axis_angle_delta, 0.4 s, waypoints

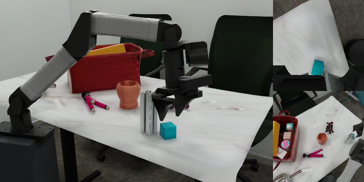R 82 -464 76, -12 -13 -98, -74 67 0, 58. Camera -736 -593 432, 91 26 -32, 27 -96 -1

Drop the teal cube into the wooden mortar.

position: 0.1 0.0 -4.9; rotation: -0.85 -0.25 0.47 0.3; gripper: 5.9
